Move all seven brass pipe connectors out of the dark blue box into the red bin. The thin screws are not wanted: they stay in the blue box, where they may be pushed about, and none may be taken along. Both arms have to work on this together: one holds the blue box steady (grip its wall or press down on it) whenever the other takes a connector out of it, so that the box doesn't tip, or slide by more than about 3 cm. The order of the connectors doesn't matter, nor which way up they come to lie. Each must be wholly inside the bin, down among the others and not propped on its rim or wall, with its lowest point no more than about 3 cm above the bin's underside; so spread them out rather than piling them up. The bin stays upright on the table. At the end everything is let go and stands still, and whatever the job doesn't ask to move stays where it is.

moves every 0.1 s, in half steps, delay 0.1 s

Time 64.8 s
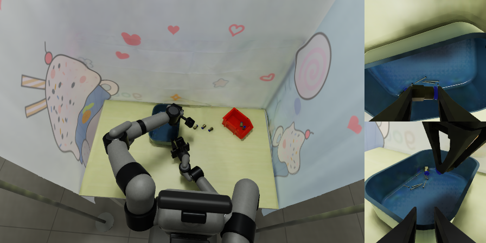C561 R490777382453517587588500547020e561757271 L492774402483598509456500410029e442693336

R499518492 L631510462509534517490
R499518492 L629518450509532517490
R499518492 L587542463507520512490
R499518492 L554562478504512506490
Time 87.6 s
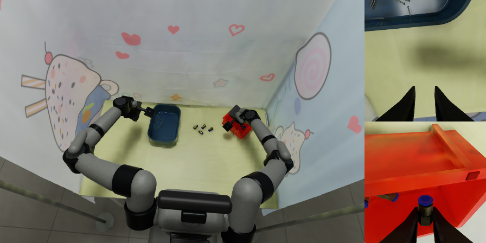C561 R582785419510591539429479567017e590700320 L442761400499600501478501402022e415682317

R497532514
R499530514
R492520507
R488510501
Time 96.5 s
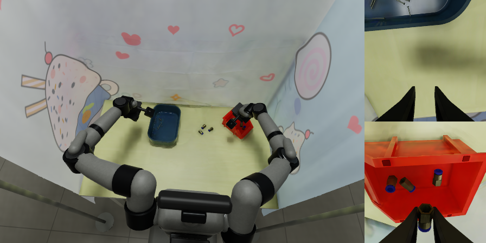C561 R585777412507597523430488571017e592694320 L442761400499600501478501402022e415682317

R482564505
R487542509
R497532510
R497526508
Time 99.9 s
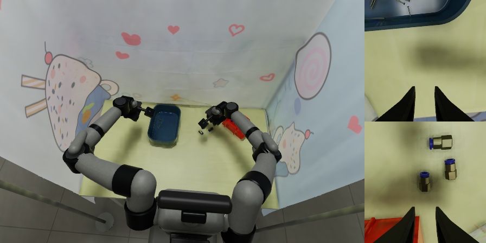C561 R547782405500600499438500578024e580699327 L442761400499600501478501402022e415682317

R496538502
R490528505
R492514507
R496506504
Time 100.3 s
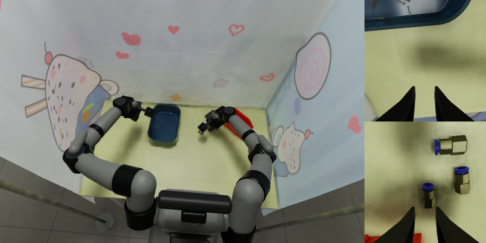C561 R547790404500600499438501579024e578703327 L442761400499600501478501402022e415682317

R496498504
R496498506
R498498506
R498498504
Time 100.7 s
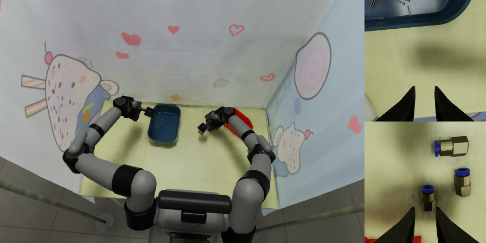C561 R547791405500600499438501579024e577704327 L442761400499600501478501402022e415682317

hold
hold
R500500500500500500513
R500500500500500500513
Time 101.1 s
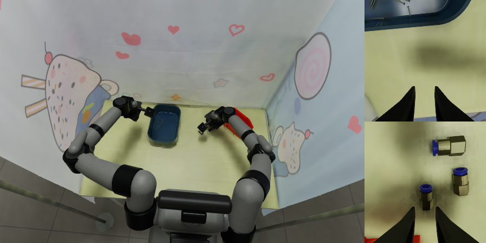C561 R547791405500600499438500579026e577704328 L442761400499600501478501402022e415682317

R500500500500500500508
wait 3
R500502498500504500500
R500504498500508500500
R500506496498512500500
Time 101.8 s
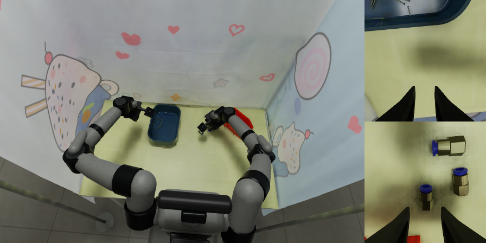C561 R547791405500600500439500579036e577704328 L442761400499600501478501402022e415682317

R500506496498514500500
R500508494498512500500
R500508494498512500500
R501512492498510500500
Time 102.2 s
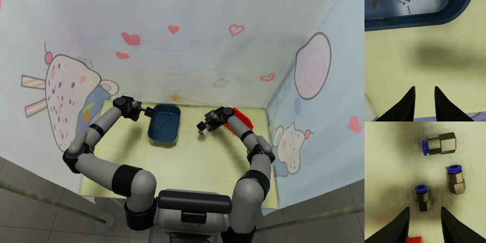C561 R547791406499600500446499584036e577705327 L442761400499600501478501402022e415682317

R499516490498506500500
R501522490
R502526494
R500516496
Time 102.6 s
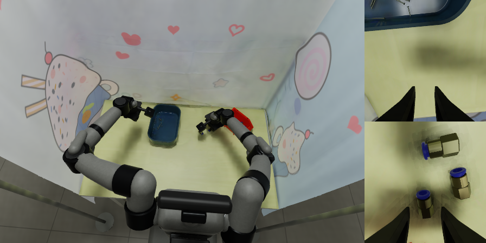C561 R547794405499600499449500586036e577706327 L442761400499600501478501402022e415682317

R498506498
hold
hold
hold
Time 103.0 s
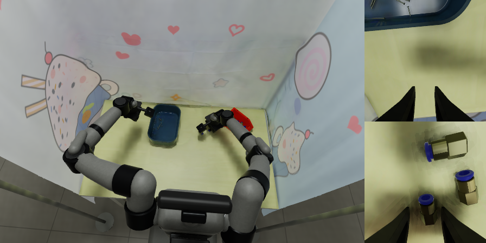C561 R547796404499600499449501586036e576707327 L442761400499600501478501402022e415682317

hold
hold
R500500500500500500464
R498500500500500500464
R500500500500500500479
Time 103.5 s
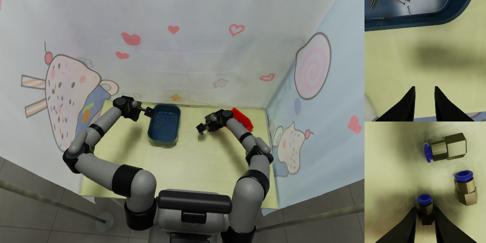C561 R547796404499600499449501586019e576707327 L442761400499600501478501402022e415682317

R500500500500500500484
R500500500500500500484
R500500500500500500484
R500486500
R500472500
R502454500
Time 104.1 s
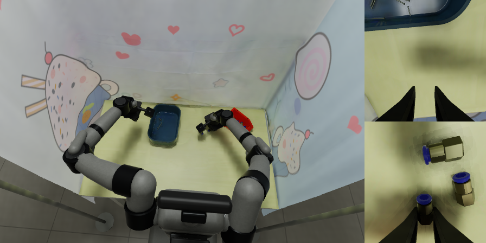C561 R546795404498600500449500586017e577706327 L442761400499600501478501402022e415682317

R510444499
R520428500500506496490
R528416498498512496490
R552434502498538496490
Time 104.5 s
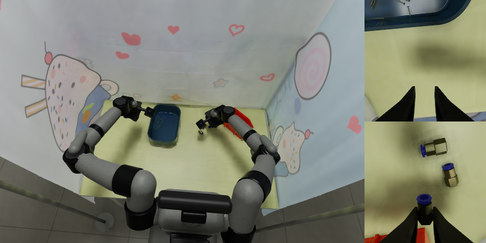C561 R546783404498600500451499587017e581701326 L442761400499600501478501402022e415682317

R570458503500560496490
R580482496498568498490
R582490496496568500490
R574490498498570500490
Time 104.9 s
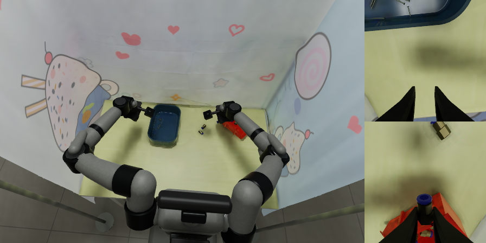C561 R559775406500600501490499599017e586696323 L442761400499600501478501402022e415682317

R566490501498570500490
R564494501498568500490
R566494503500568502490
R552500502500566502490
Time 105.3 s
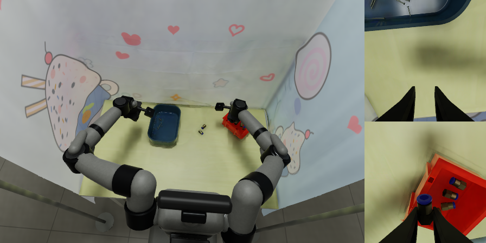C561 R574773406500600500540500592017e587696323 L442761400499600501478501402022e415682317

R544506501500564502490
R528532500498540502490
R520554498498518502490
R508568495
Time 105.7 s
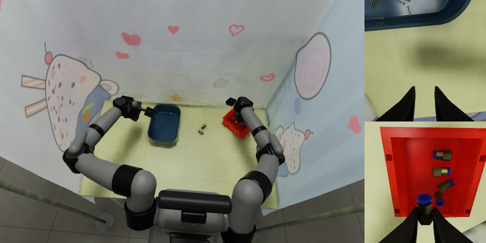C561 R584776407500600501571500570017e583699326 L442761400499600501478501402022e415682317

R498568496
R492554501
R492542503
R496534504
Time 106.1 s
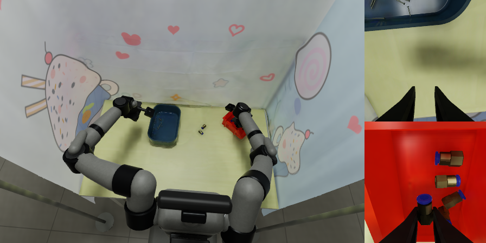C561 R585788406500600500572501569017e579706327 L442761400499600501478501402022e415682317

R496530502
R494518500
R496506500
R500498504
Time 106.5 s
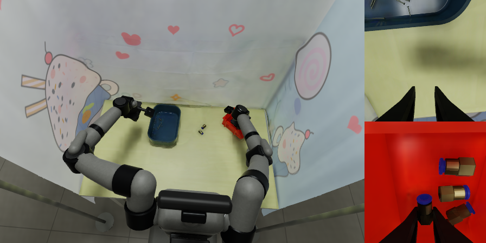C561 R584793406499600499572501569017e577708328 L442761400499600501478501402022e415682317

R502496504
R502496504
R500496504
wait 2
R500500500500500500514
R500500500500500500507
R500500500500500500505
hold
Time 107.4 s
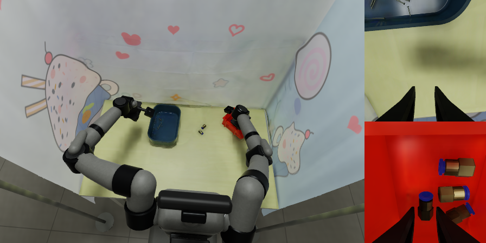C561 R584793406499600500572501570024e577708328 L442761400499600501478501402022e415682317

hold
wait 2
R500486500
R500472500
R502454500
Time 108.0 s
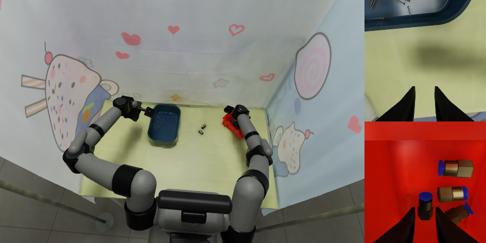C561 R584792407500600501571500570023e577708327 L442761400499600501478501402022e415682317

R506448496
R494434496498496500500
R482424495498492500500
R462444499498466502500
